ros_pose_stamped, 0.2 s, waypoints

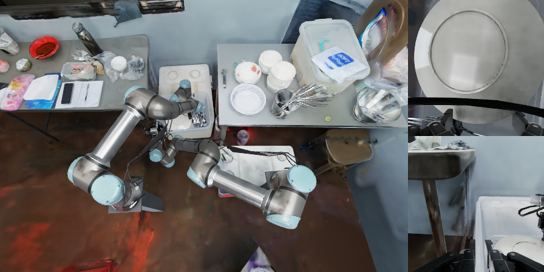R 524 316 -256, 92 7 -38, 8 -100 -1, 17. L 650 91 -383, -26 -2 -97, 96 15 -25, 87. Camera -142 7 1076, 38 -1 -92, -6 -100 -1
right_pose: {position: {x: 0.5241, y: 0.3158, z: -0.2565}, orientation: {x: -0.830, y: -0.031, z: -0.556, w: 0.024}}
right_gripper: {position: 0.0169}
left_pose: {position: {x: 0.6497, y: 0.0911, z: -0.3830}, orientation: {x: -0.645, y: -0.753, z: 0.090, w: 0.092}}
left_gripper: {position: 0.0868}

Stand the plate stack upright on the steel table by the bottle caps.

right_pose: {position: {x: 0.5241, y: 0.3158, z: -0.2564}, orientation: {x: -0.831, y: -0.031, z: -0.556, w: 0.023}}
right_gripper: {position: 0.0000}
left_pose: {position: {x: 0.6484, y: 0.0946, z: -0.3830}, orientation: {x: -0.632, y: -0.765, z: 0.086, w: 0.089}}
left_gripper: {position: 0.0876}
